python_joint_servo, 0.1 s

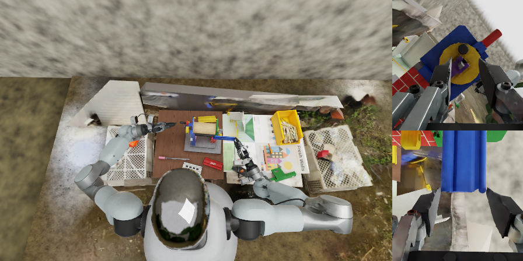R joints -37 7 -59 113 -25 -17 55, 393 -250 224, 90 44 -5, 5 0 100, 51. L joints 26 -41 27 -67 -87 19 75, 474 111 254, 13 -98 16, -65 4 76, 29. Camera 63 -34 1337, 33 1 -94, 3 -100 0
right.servo_j([-0.649, 0.115, -1.030, 1.973, -0.445, -0.296, 0.964])
right.gripper.move(0.051)
left.servo_j([0.452, -0.718, 0.478, -1.162, -1.518, 0.336, 1.301])
left.gripper.move(0.029)

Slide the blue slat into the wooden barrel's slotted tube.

right.servo_j([-0.650, 0.120, -1.030, 1.975, -0.446, -0.301, 0.964])
right.gripper.move(0.037)
left.gripper.move(0.030)
